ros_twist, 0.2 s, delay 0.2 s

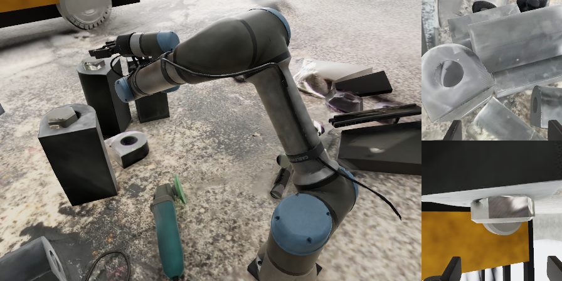R 869 -389 359, 88 42 -21, -43 90 0, 87. L 368 455 415, 44 0 -90, 2 -100 1, 88. Camera -113 -16 713, 57 -54 -63, -69 -72 0

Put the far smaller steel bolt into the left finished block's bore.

finished: true
